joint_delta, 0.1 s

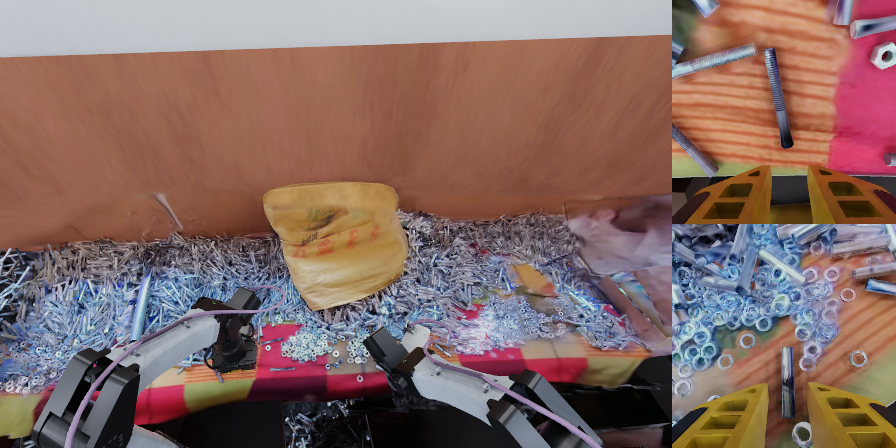R joints 41 91 41 -23 32 61, 274 -185 343, 54 -24 -81, -41 -91 0, 23. L joints -20 88 51 -54 2 -30, 221 224 357, -4 -3 -100, 18 -98 3, 21. Camera -63 -19 1189, 69 3 -73, 6 -100 1

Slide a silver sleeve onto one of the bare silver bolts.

R500500500500500500501 L498517494515498448501
